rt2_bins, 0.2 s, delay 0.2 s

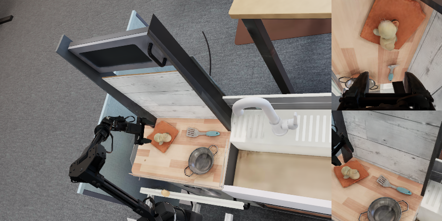R 272 137 114, 15 -48 -87, 99 6 14, 54. Camera -9 -502 913, 35 56 -75, 21 -83 -52

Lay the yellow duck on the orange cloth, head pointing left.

0 128 128 128 128 128 128 1
